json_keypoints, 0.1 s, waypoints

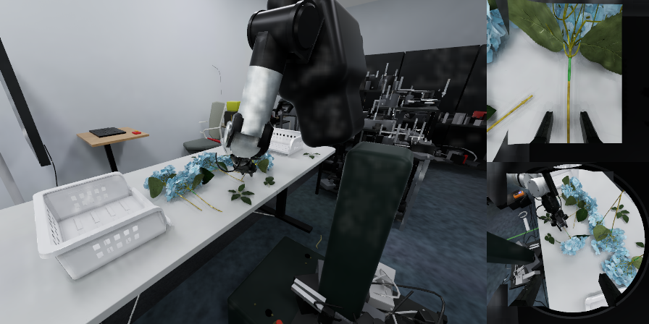R 280 -321 321, 10 67 -74, 96 -25 -9, 88. L 289 -11 24, 15 -51 -85, -96 -28 0, 41. Camera -301 685 451, 62 -70 -37, -75 -66 0
{"right": {"points": [268.0, -401.6, 409.2, 228.5, -307.9, 325.8, 332.2, -335.1, 315.6]}, "left": {"points": [271.3, 49.9, 126.4, 259.6, -19.1, 24.3, 318.0, -2.4, 24.4]}}

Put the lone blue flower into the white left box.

{"left": {"points": [271.9, 47.9, 124.8, 279.5, -15.9, 23.0, 298.8, -10.4, 22.9]}}
